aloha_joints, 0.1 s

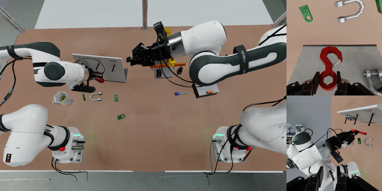R joints -40 39 107 -133 -1 178 48, 289 75 456, -3 90 -43, 4 -43 -90, 30. L joints -93 -61 62 -163 84 119 99, 365 314 211, 46 -9 -88, 14 99 -3, 37. Camera -53 19 935, 36 1 -93, -1 -100 -1
[-1.631, -1.072, 1.077, -2.844, 1.470, 2.071, 1.720, 0.42, -0.702, 0.683, 1.875, -2.320, -0.015, 3.104, 0.837, 0.34]

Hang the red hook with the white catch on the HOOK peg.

[-1.822, -0.969, 1.088, -2.751, 1.436, 2.041, 1.592, 0.00, -0.702, 0.683, 1.875, -2.320, -0.015, 3.104, 0.837, 0.35]
